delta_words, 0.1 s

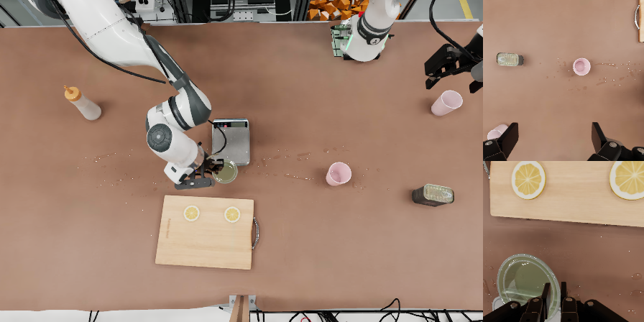R -119 990 292, 28 96 2, -96 28 -3, 13. L 418 526 332, 0 100 -3, -99 0 13, 84. Camera 1063, -2 95 32, 100 2 0

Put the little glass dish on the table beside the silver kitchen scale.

R right 20 down 26 near 18 cw 1 tipleft 1 close 13
